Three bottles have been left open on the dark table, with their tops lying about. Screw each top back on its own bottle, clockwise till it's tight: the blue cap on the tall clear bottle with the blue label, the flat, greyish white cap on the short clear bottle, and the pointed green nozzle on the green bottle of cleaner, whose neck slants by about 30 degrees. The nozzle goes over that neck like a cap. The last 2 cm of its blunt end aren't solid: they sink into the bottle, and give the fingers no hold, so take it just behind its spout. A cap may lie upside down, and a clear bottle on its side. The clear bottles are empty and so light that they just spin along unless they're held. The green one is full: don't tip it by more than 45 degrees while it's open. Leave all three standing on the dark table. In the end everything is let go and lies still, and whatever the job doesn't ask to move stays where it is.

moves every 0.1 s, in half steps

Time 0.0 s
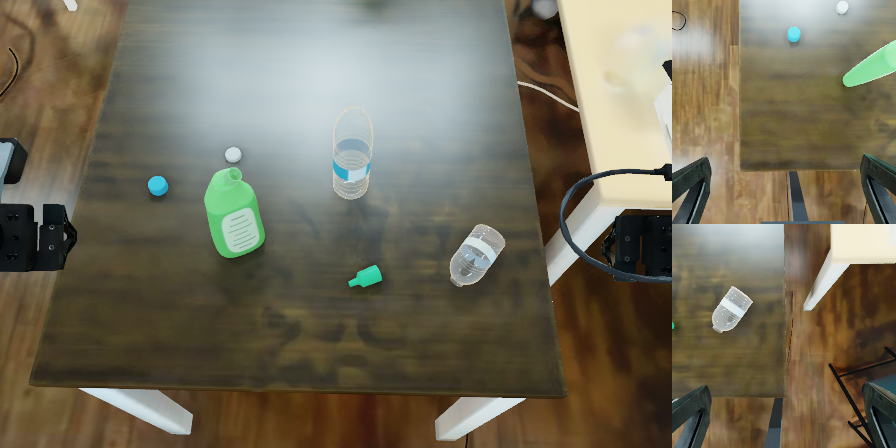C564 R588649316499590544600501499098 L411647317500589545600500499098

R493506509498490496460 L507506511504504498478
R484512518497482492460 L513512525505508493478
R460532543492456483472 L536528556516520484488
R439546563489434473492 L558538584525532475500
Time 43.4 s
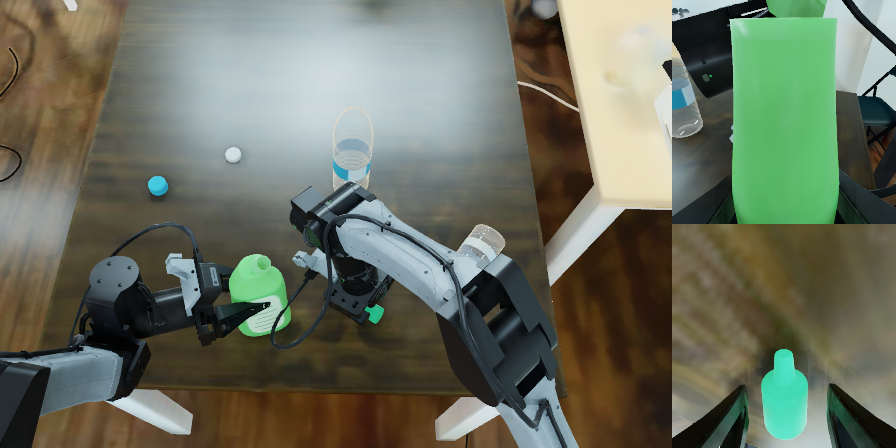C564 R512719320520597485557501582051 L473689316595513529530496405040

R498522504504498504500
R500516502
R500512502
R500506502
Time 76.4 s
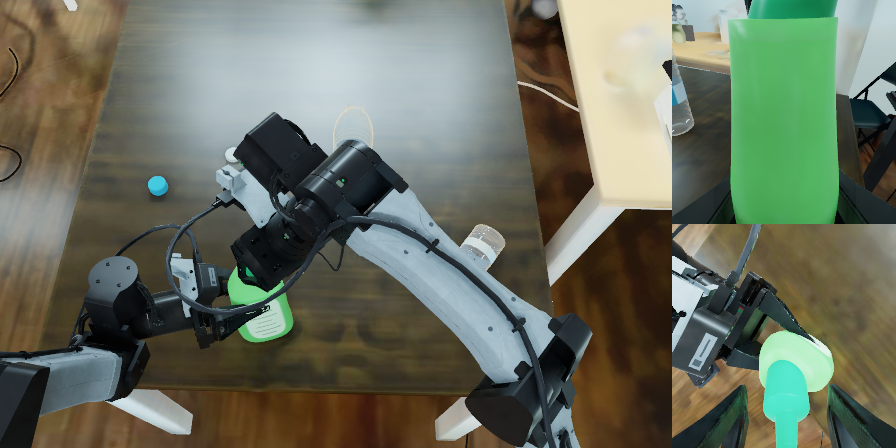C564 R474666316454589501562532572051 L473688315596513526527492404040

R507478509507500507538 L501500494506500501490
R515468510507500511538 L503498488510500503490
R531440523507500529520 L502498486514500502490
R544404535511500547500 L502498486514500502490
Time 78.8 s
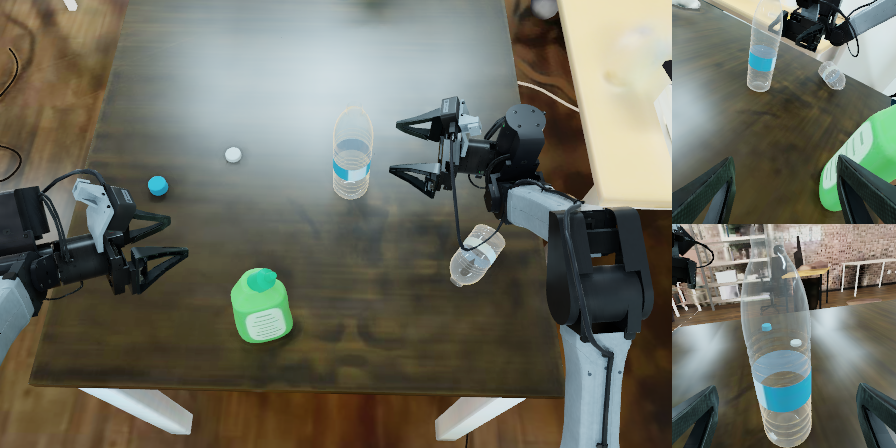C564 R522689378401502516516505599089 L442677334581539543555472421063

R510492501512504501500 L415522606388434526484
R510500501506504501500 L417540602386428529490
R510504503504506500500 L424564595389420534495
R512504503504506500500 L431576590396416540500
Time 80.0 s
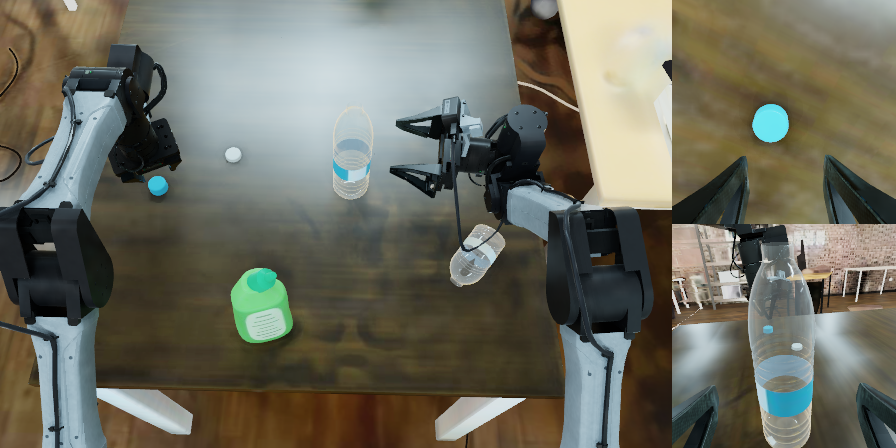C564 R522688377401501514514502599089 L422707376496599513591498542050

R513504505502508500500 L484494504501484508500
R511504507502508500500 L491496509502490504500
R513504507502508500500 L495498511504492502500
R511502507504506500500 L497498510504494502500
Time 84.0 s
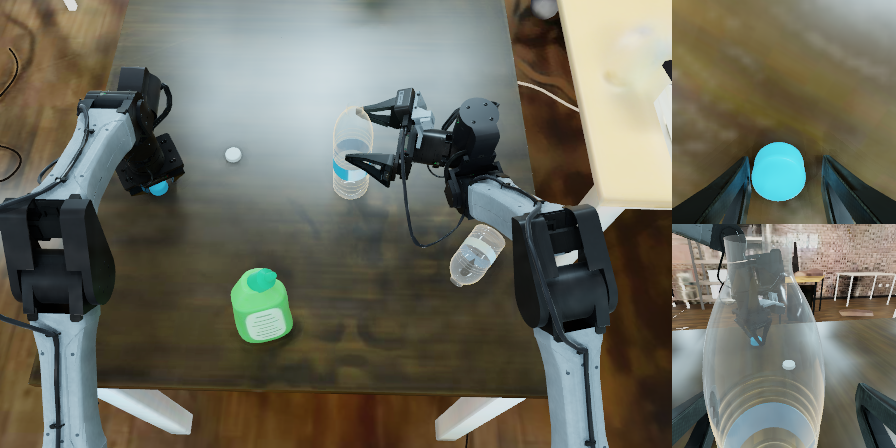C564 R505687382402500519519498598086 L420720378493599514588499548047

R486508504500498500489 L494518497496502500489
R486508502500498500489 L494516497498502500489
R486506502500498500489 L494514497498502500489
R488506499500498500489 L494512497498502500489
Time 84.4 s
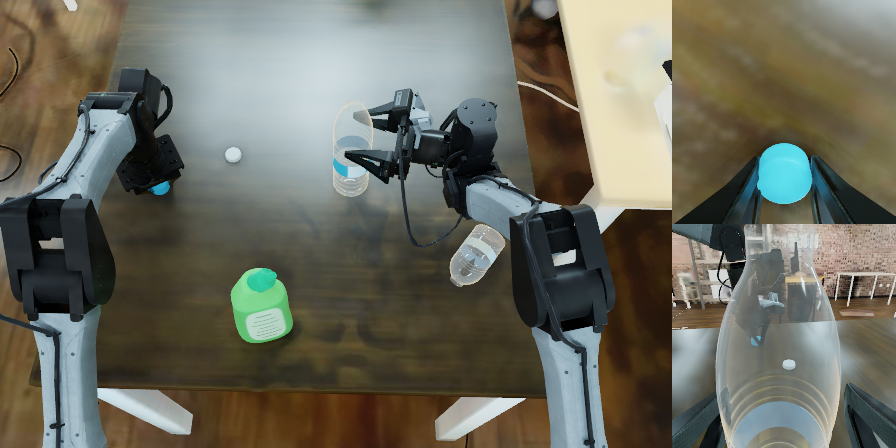C564 R505687382402500518518498598073 L419720378493599514588500548033

R492502501500498500489 L494512497498502500489
R494502501500498500489 L494512497498502500489
R494502501500500500489 L494512497498502500495
R494502501500500500489 L494512497498502500495
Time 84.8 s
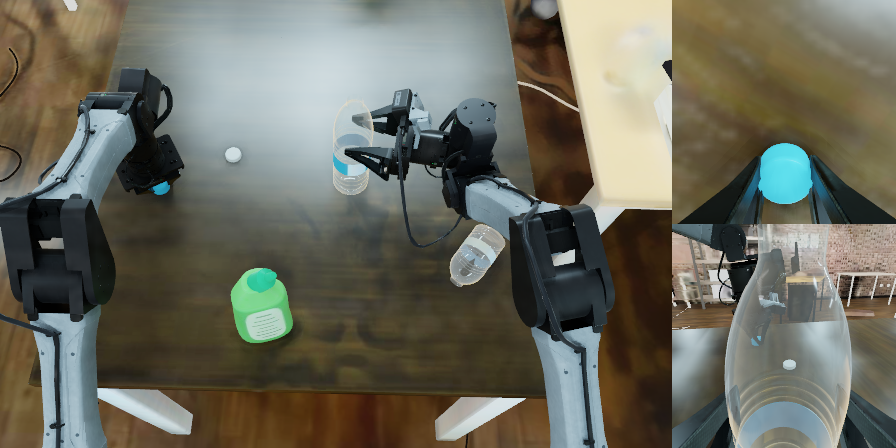C564 R504687382402500518518498598061 L419720378493599514588500548031

R494502501500498500489 L494512497498502500495
R494502501500498500495 L494512497498502500505
R494502501500498500495 L494512497
R494502501500498500495 L494512497
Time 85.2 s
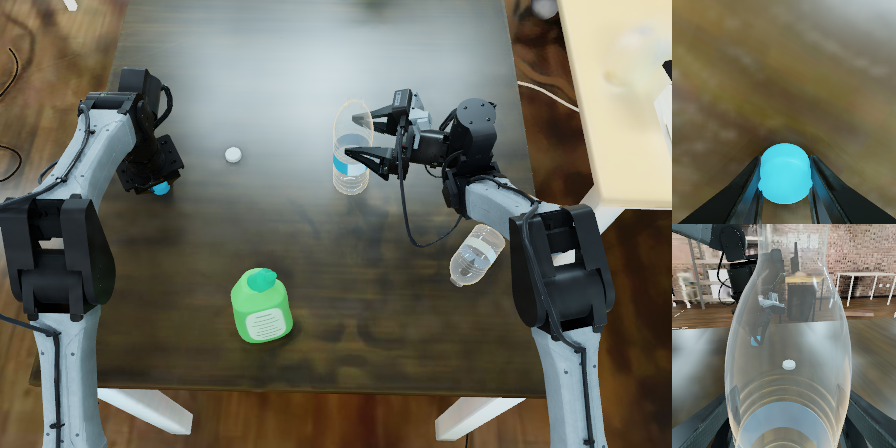C564 R504687382402500518518498598061 L419720378493599514588500548031

R494502501500498500505 L494512497
R494502501 L494512497
R494502499 L494512497
R494502499 L494512497
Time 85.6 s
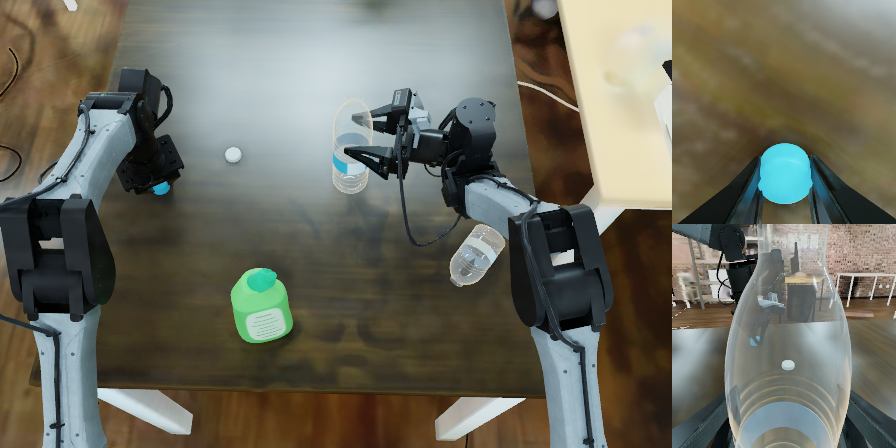C564 R504687382402500518518497598061 L419720378493599514588500548031

R496502496 L494512497
R496502498 L494512497
R498502498 L494512497
L494512497
L497488494496500498500
R498502498 L499466492494500497500
L500468480485500492500
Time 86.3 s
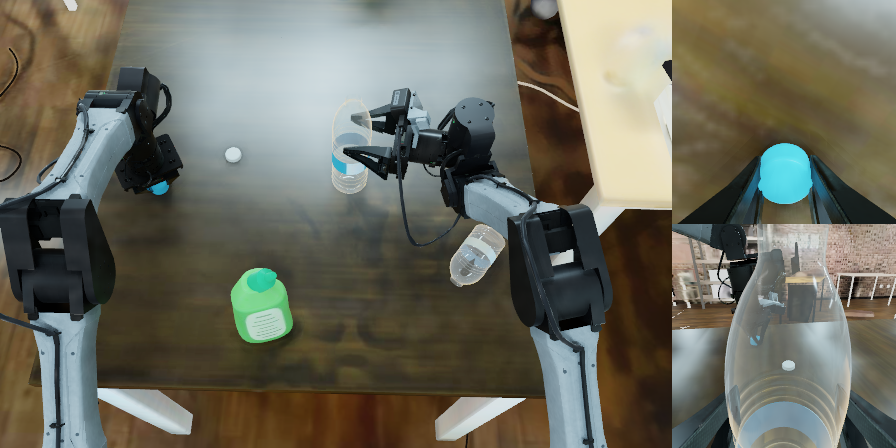C564 R504687382402500518518497598061 L419719378493599513588500548031

L503474472479500488500
L509490457472500483500
L512504444464500480500
R498502498 L513510454472502485500
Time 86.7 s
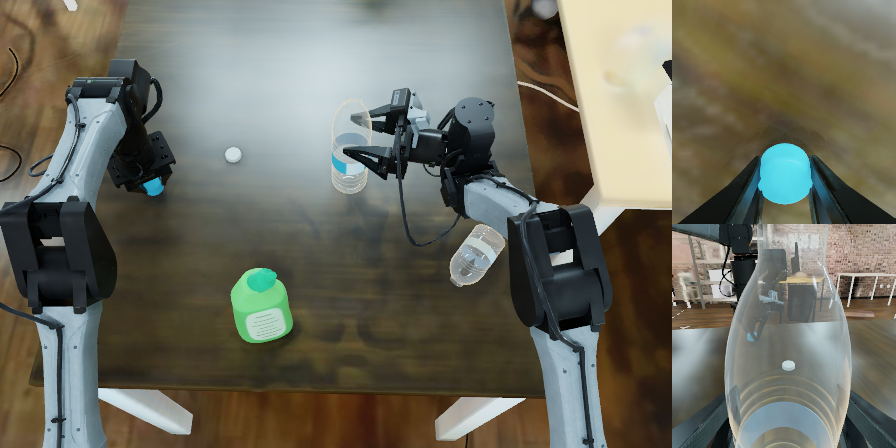C564 R504687382402500518518497598061 L418718375497600503587501549031

L513506472485502492500
L514502480493502495500
L515502488
L513498492
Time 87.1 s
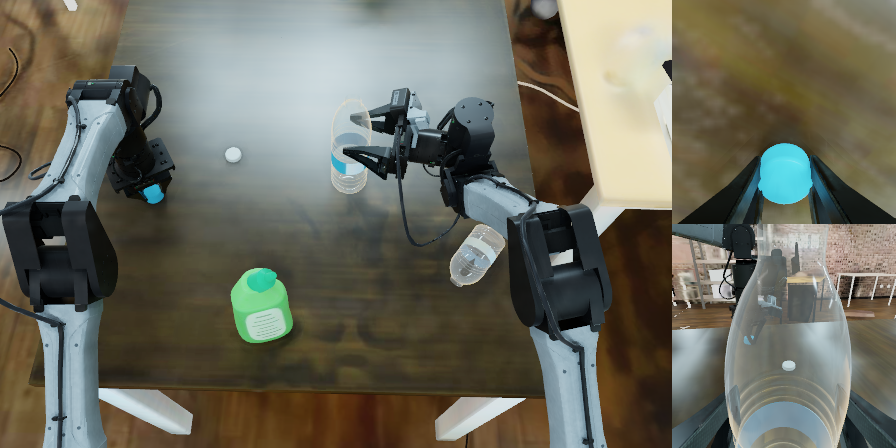C564 R504687382402500518518497598061 L418720373499600499587502549031

L513500492
L515506494
L513512492
L513514492
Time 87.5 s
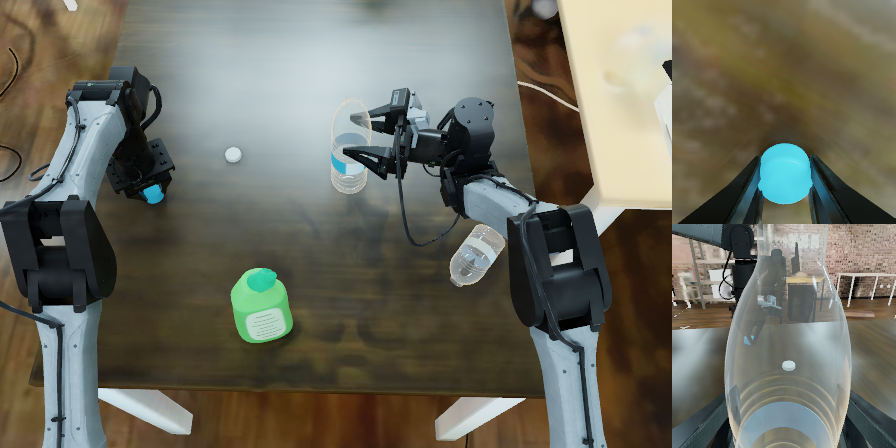C564 R504687382402500518518497598061 L418720373499600500587501549031

L513518492
L515518494498502496514
L515518492496502496508
L513514492496502496500
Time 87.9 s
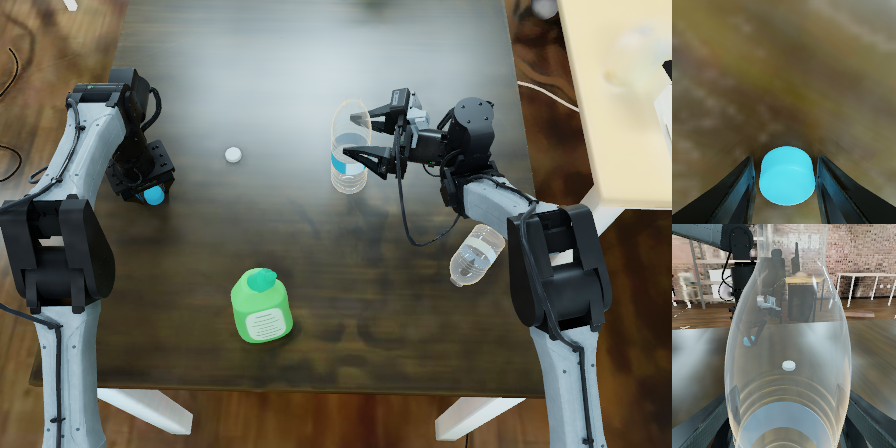C564 R504687382402500518518497598061 L417721373499600500587501549041

L515510494495502494500
L513510494
L515510494
L515510494
L513510494496502496495
L513510494496502496495
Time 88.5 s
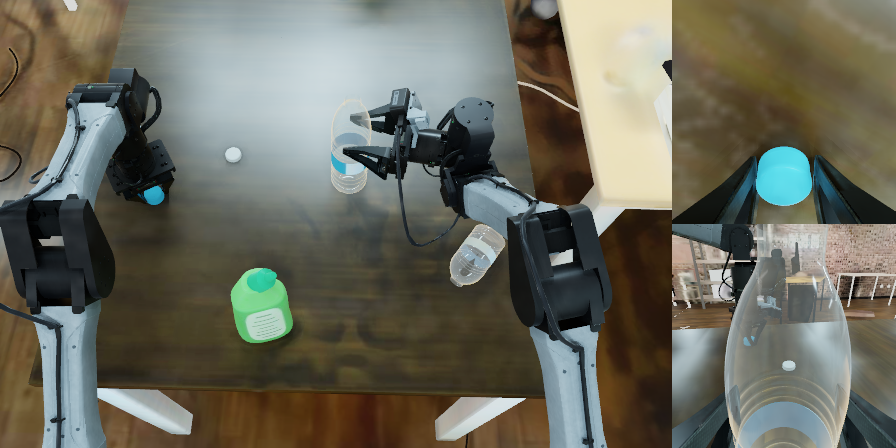C564 R504687382402500518518497598061 L418721373500600500587500549036

L513510494496502496489
L513510492496502496489
L513510492496502498489
L511510493496502498495
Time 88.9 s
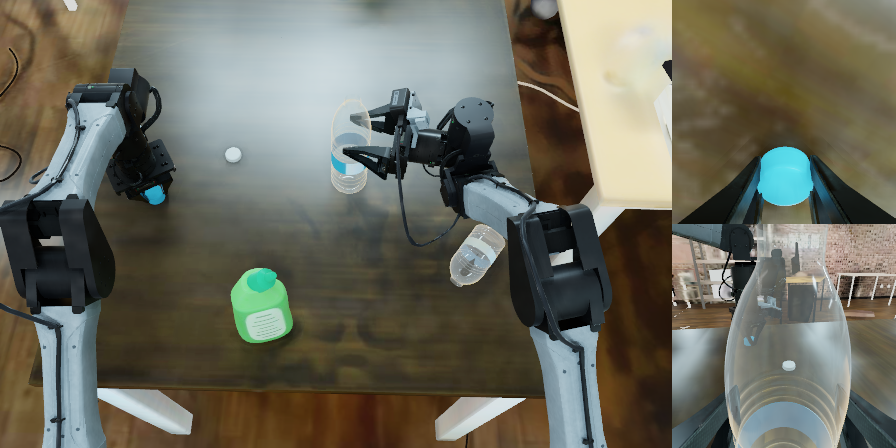C564 R504687382402500518518497598061 L418721373500600500587500549031

L509510493496500498495
R498486500 L509494487496500498495
R496472500 L508478483496500498505
R457458509509510493500 L518438478501484488500
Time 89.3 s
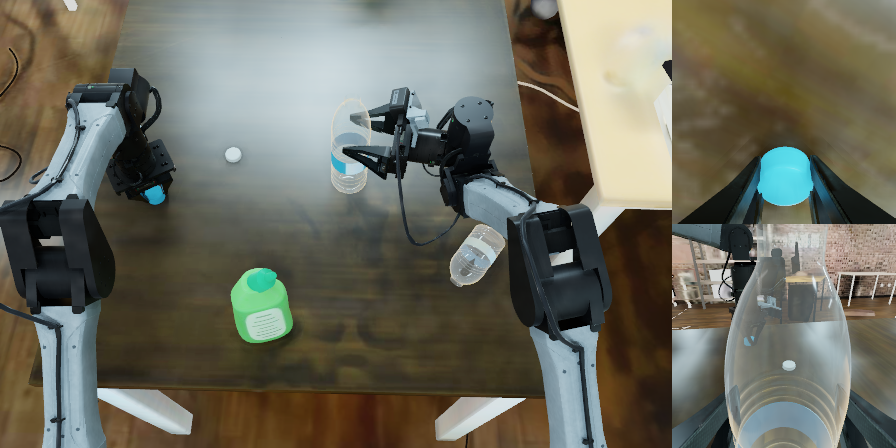C564 R503687383402500518518498598061 L418721373500600500587500549031

R419442517519518490500 L527400475508466479500
R373446518534528480500 L544352477514440462500
R347452517543534471500 L557308492525418449500
R344460511556538460500 L561284501529404438500
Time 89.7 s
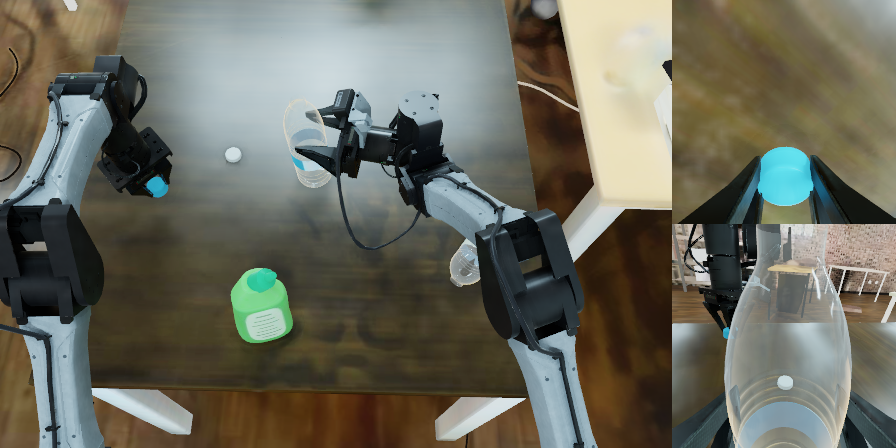C564 R481686382404508525524485596061 L423706371514599507571485569031

R354468510561542451500 L562286495524400429500
R378484503562542445500 L565298485514406422500
R397496497560542439500 L566308481507412419500
R436506501548534446500 L568324476501422419500
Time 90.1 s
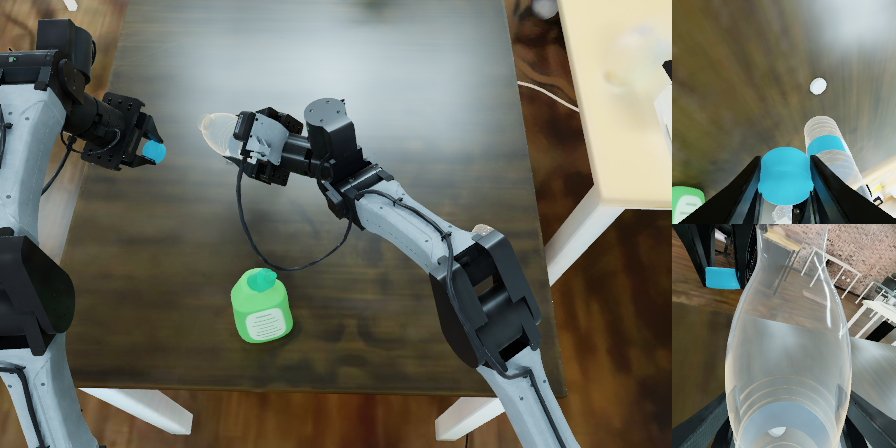C564 R456684377412522541527452584061 L430680369537589526525464590031

R466508506537528456500 L567334470499432420500
R498508518525520471500 L562382481499452438500
R519504530516518484500 L558424496501468454500
R521502526509512491500 L554446500504486467500
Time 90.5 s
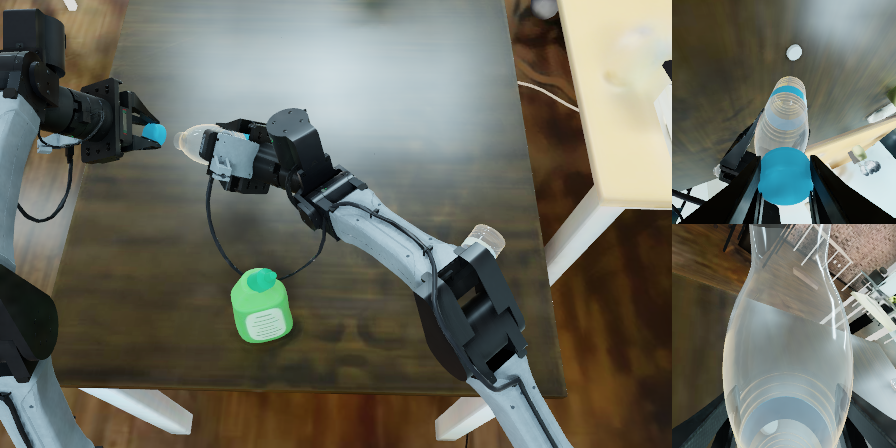C564 R451687376419530550524439576061 L434669367549580535492465593031

R514494519508508497500 L544458501506494479500
R510482515508506501500 L528454499508498485500
R508476513508504503500 L520452498511500489500
R508474513507504505500 L517454494511500491500
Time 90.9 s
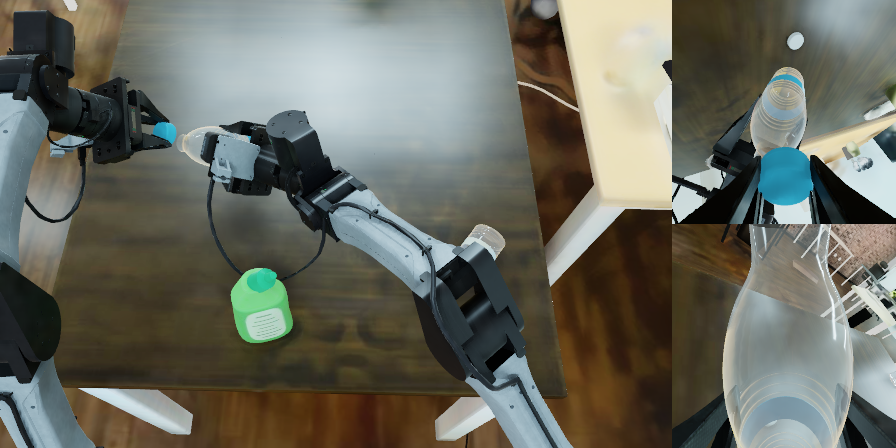C564 R452689376420532551524439575061 L437669368551578535488466593031

R508474513507502505500 L517456494511500493500
R507474511507502505500 L517456494509502493500
R507474511507502505500 L517452492511502493500
R507474511507502505500 L517450492511502493500
R507474511507502505500 L517450492511502493500
R507474511507502505500 L517450492511502493500
R507474511507502505500 L517450492511502493500
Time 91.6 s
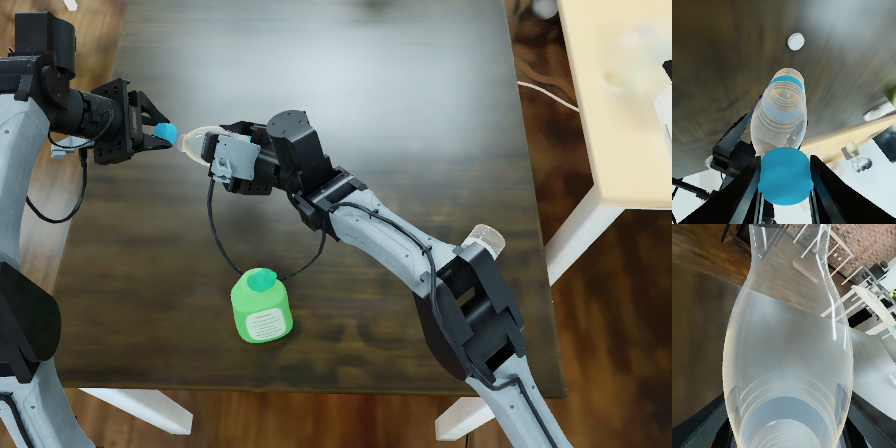C564 R452689377420532552524439575061 L437669368552578535488467593031

R505476511507502505500 L517450492511502493500
R503476508506502503500 L515454494511502493500
R500480502 L512464497510502495500
R498482500 L508480499
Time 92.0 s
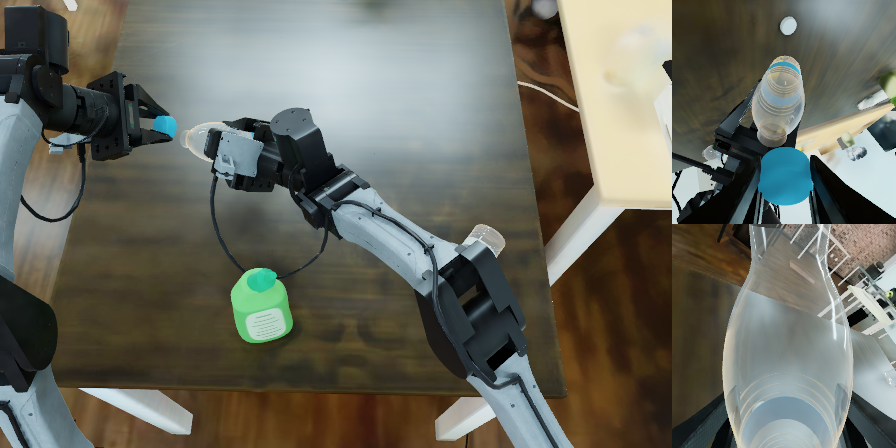C564 R453688378421531553525438574061 L438663367554575538487463592031

R498482500 L504496502
R498482500
R498482500
R496482500
R498482500
R498484498
R496484498
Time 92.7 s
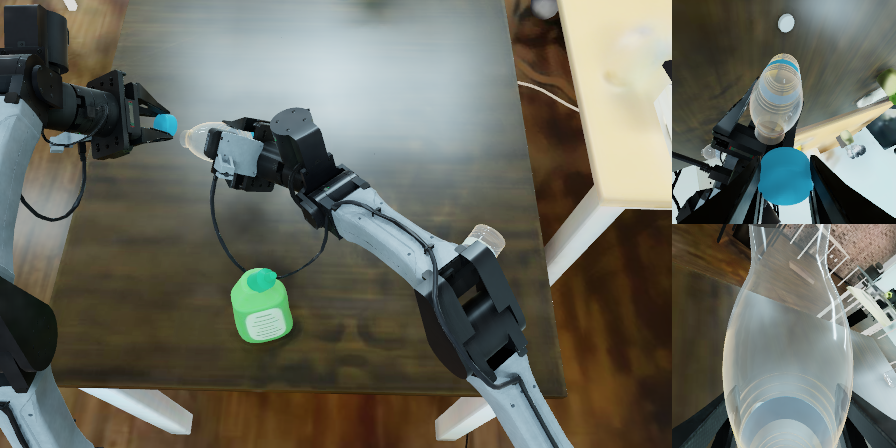C564 R453688378421530553525438574061 L439663367554575538487462592031

R496484498
R498484498
R496484498
R496488502502498502490 L503516492505492508490
R496490504504496500490 L508530485510484515490
R496492504 L505522487510486515490
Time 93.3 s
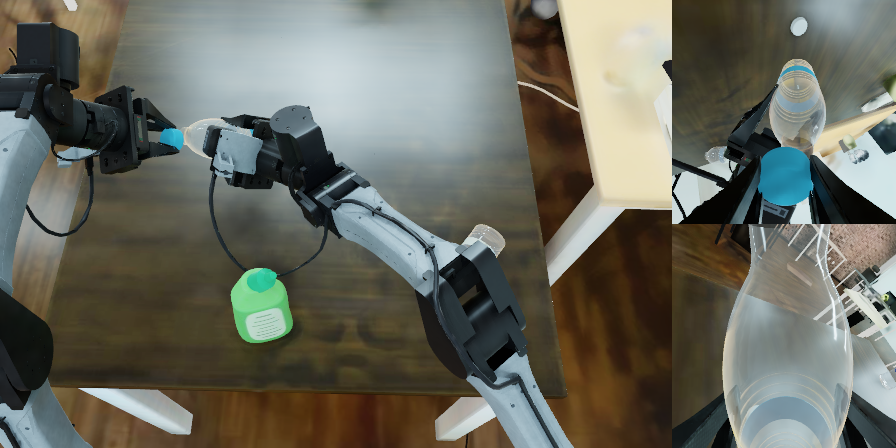C564 R453685379420529553526436573061 L441668363552576538486464592031

R498502502 L495498511515488512490
R498512500 L492502537515490508490
R496516496 L500530538507492507490
R496516496 L504538534503494506490
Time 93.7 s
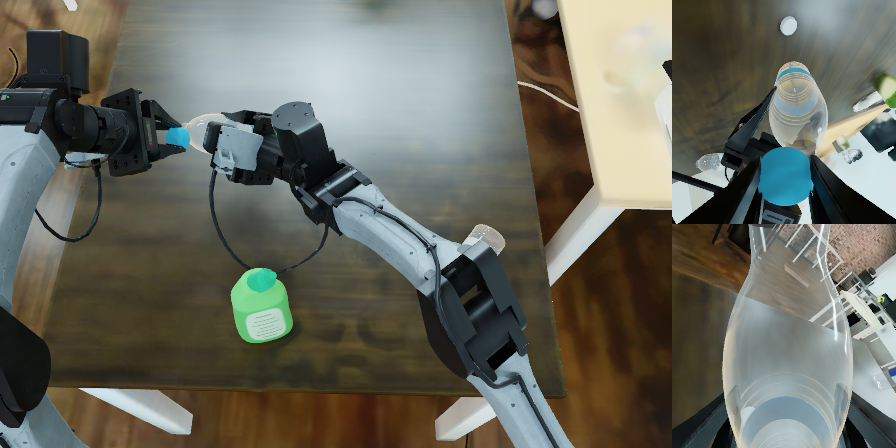C564 R453685380421528554526435572061 L442667365550574545485457589031

R496516496 L506540532501496506490
R493514495 L507544529499496506490
R491510493 L505552528494496505490
R478480482503492506490 L502558522490496505490
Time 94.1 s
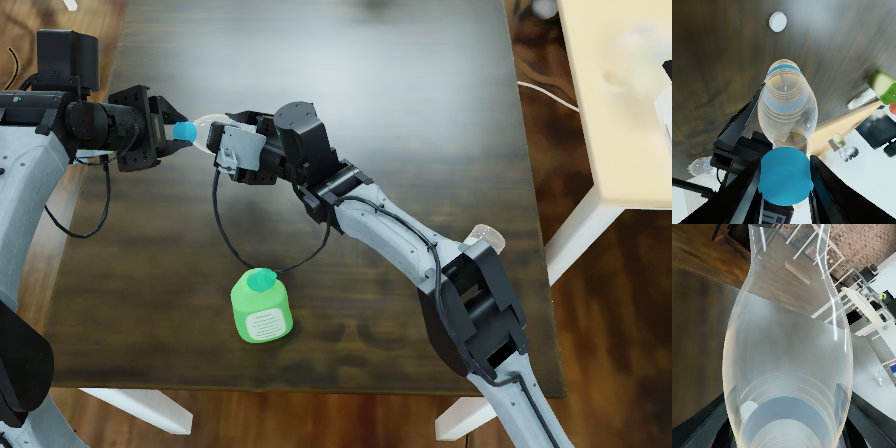C564 R455686381421529554526436572061 L444667368549573547484454587031

R467450473507486511490 L502560516489498505490
R456428463512482517490 L501560510489498505490
R447408454516478520490 L505562506486500504490
R444404452519478522490 L506560503502528520490
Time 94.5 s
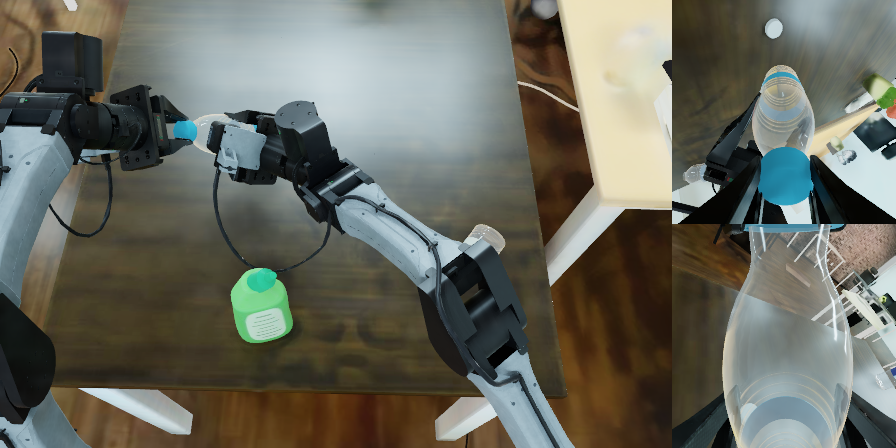C564 R454685380420528553525436572061 L444669369547573549485452587031

R449404455518480520490 L508556501518556536490
R455408459516482520490 L508552501534580551490
R455408461516482518490 L508552501543592558490
R457410460516482518490 L508550503547598563490
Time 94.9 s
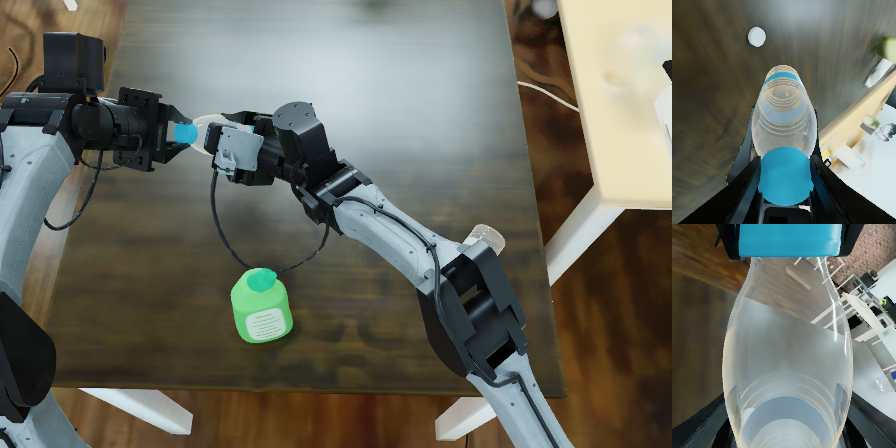C564 R453685379420528553525435572061 L444669369547574548516439577031

R458410462516482518490 L508548503549602565490
R458410462516482518490 L508548503550604567490
R458408462516482520490 L508546503552606567490
R458408462516484520490 L508546503552606567490
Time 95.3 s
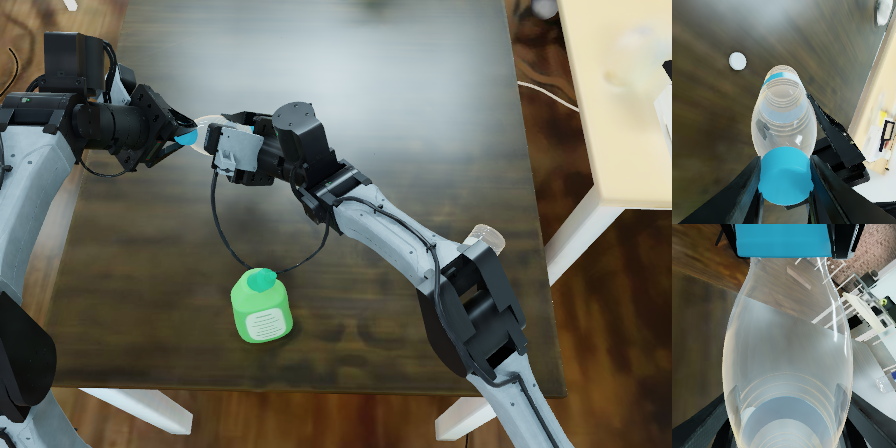C564 R453685379420528552525435572061 L444669370548574548568435534031

R458408462516484520490 L508546503552608567490
R460408462516484520490 L510546503552608569490
R460410462514482521490 L510548501552608569490
R464424466512484517490 L510546499552608571490
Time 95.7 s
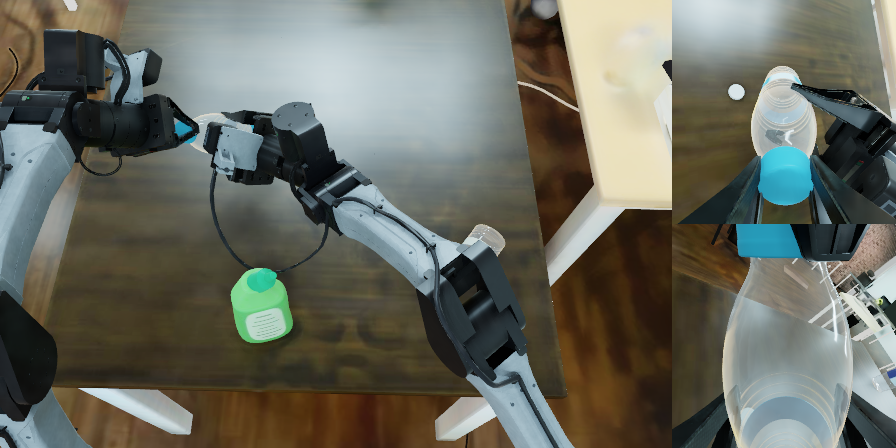C564 R453684380420526554526434571061 L444668370548573548587454484031

R468436469508484515490 L508546499554612572490
R500500500500500500490 L500500500500500500490
R500500500500500500490 L500500500500500500490
L500502500496494496490
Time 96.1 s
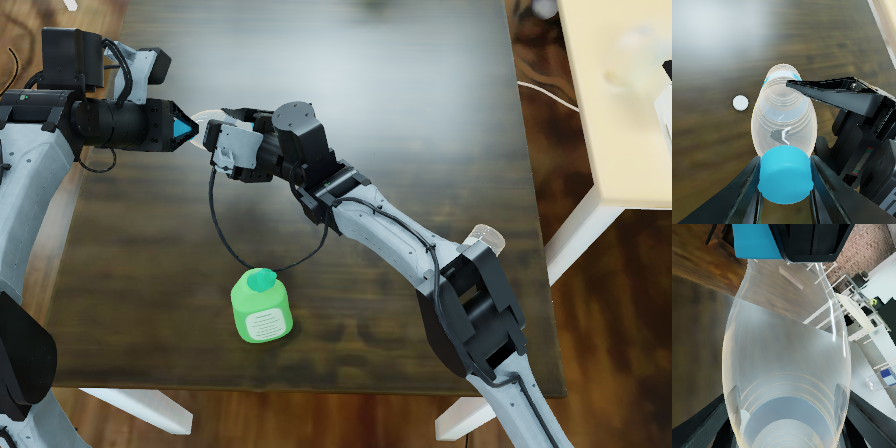C564 R453683381421525556527433569061 L444668370548573549588463470032

R496496496
R496496496
R484470486507494505490 L506512503492502503490
R471442475511490513490 L513524507485504506490
R466420468516486516490 L513528507485504506490
R459404460520482518490 L515536506484504504490
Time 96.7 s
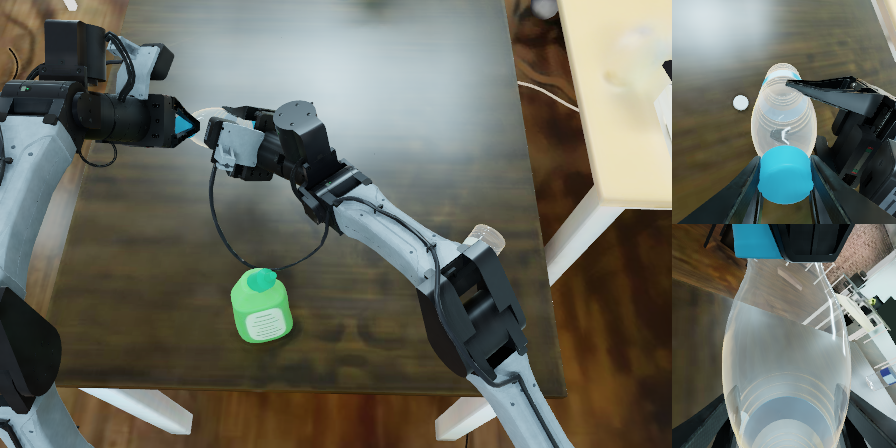C564 R453683381421524556529434570061 L445667371547575547588464470032

R455400455522480518490 L512540503504532520490
R453396453522480518490 L512540501522562538490
R459416460520484514490 L512536501542588554490
R500500500500500500490 L500500500500500500490
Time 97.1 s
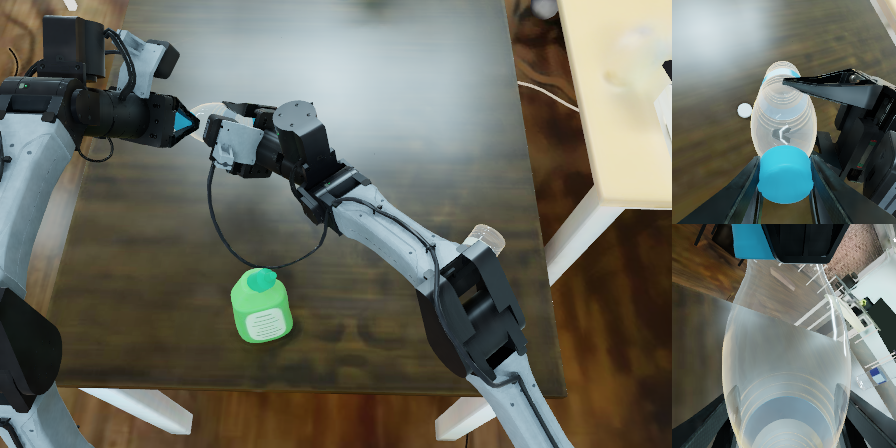C564 R453681382422521559531432566060 L445666371547574548586473458032

R500500500500500500490 L500500500500500500490
R498498496 L500502500496494496490
R495496494
R495496494
R504516502496502498490 L496488496496500500490
R513534509493506493490 L489476491492502501490
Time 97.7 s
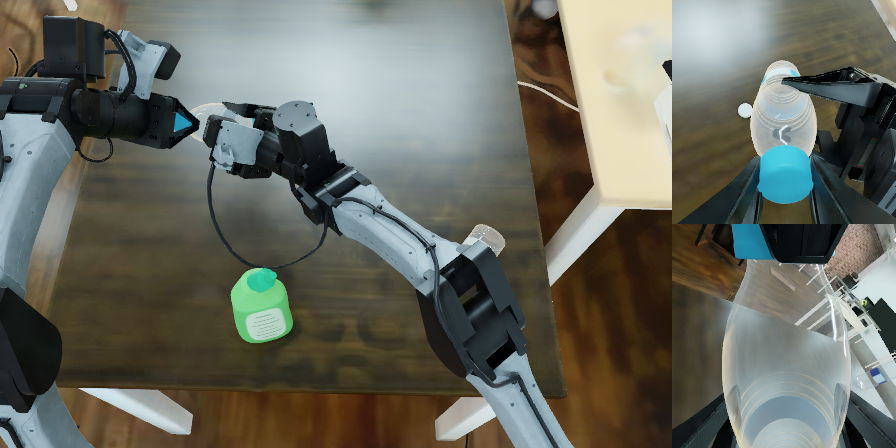C564 R453681382422521558531432566060 L445665371547575548587473458032

R519550512489508491490 L487472491494502501490
R526570515486510485490 L489476493
R530582517486510481490 L495484492514530517490
R532588517484510480490 L497486494534560536490
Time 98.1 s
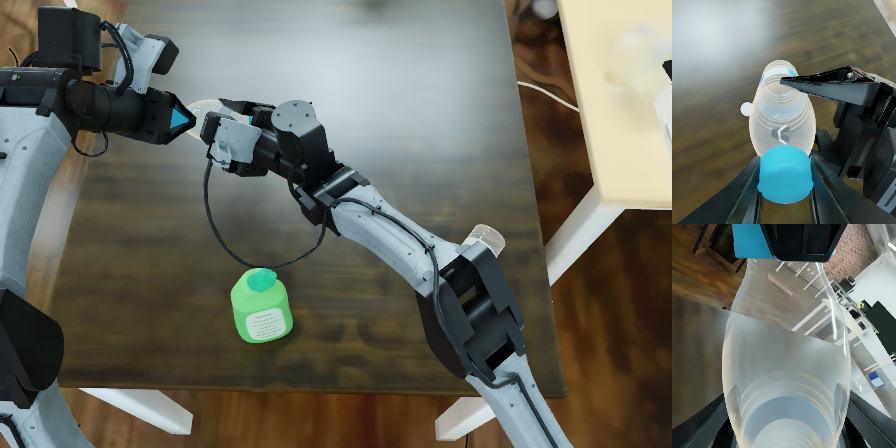C564 R452678382421518559534432565060 L444663371546575547586476455032

R532590517483510478490 L497486492550588555490
R500500500500500500490 L500500500500500500490
R500500500500500500490 L500500500500500500490
R502504502 L498500502495492494490
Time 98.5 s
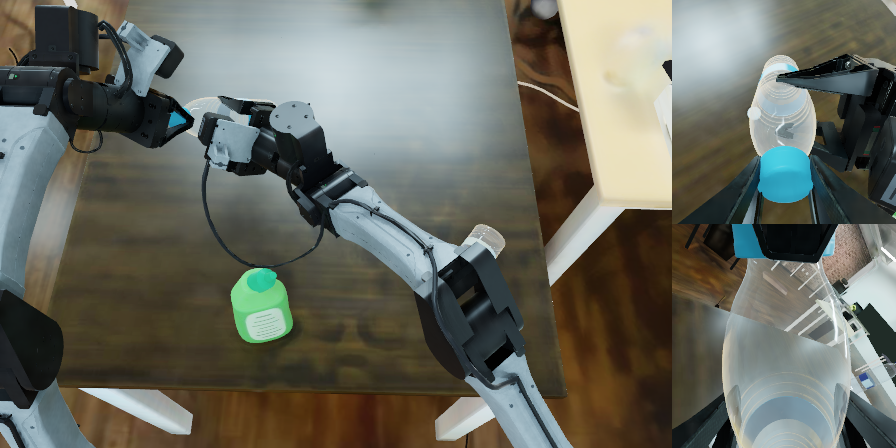C564 R452677382422517561533429562060 L444663371545576547583484446031

R502502502
R502502502
R502504502 L498498502500498498519
R502504502 L498498502500498498519
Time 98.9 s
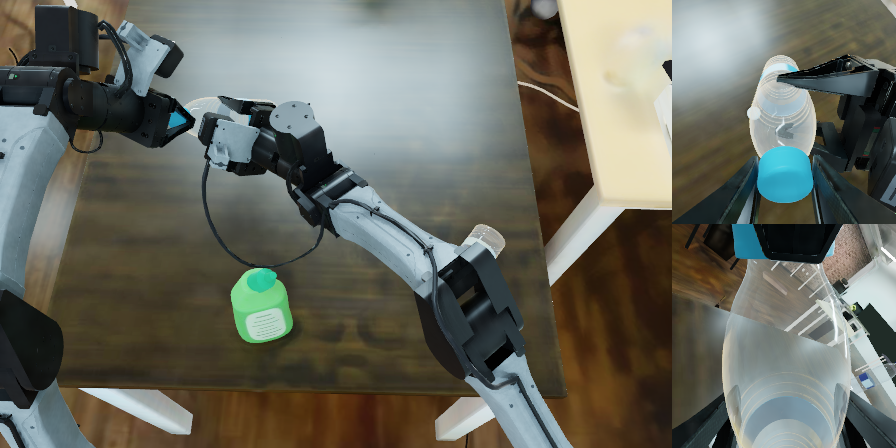C564 R452677382422517561533429562060 L444663371545576547583483447042

L498498502500498498514
hold
hold
hold
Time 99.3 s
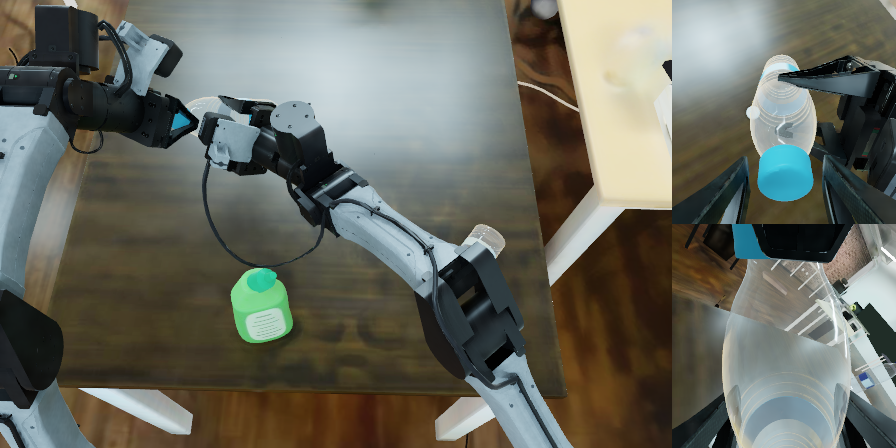C564 R452677382422517561533429562060 L444663371545576547584482448049

hold
hold
L494488497
L489480489
R513504507496500500490 L485490496499498506500
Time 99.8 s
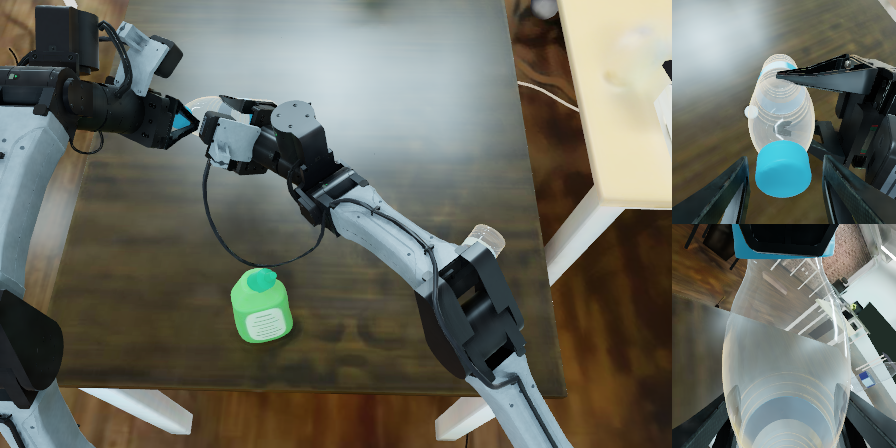C564 R453677383422517561534430563060 L444663370546576546583481448049

R525506511492498501490 L484498502497496510500
R567512527480496502490 L497538528496490517500
R600516535470494503490 L512586551490486523500
R635516535458492505490 L520634570485482526500
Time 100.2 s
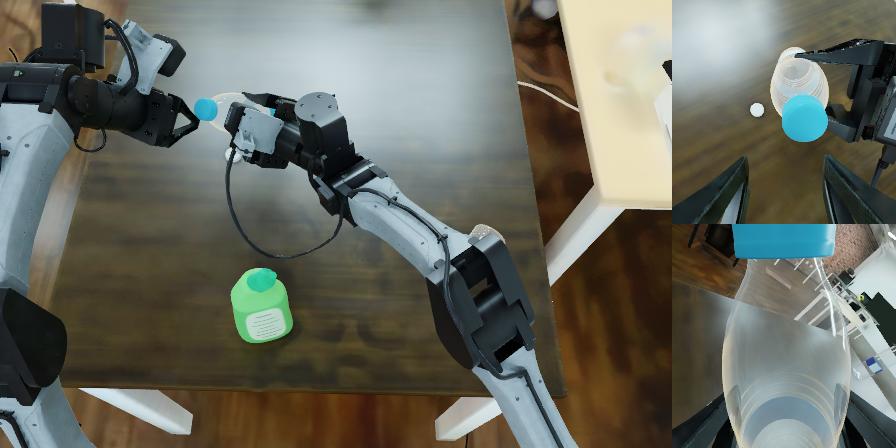C564 R464683389423522560535437569060 L445666372541579546586485450049

R654496527455490509490 L527662582483480528500
R654464509456486517490 L511662583485478528500
R646446496456484525490 L495646585489476529500
R637446487457480531490 L485626580495478527500
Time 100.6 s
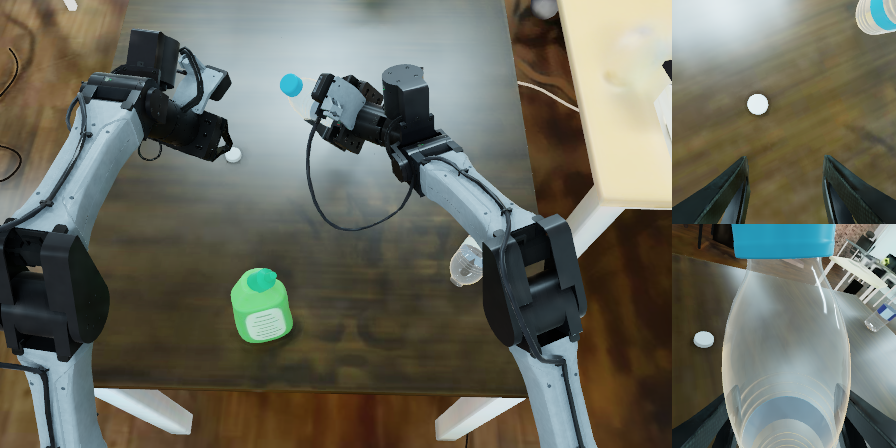C564 R493685398423530556541457580060 L450692382529588538590489457049

R633460485458480535490 L482616572495480525500
R633476485460478539490 L483592550496484521500
R633482487462478540490 L486570538496488517500
R634486489468476542490 L488542521497492512500
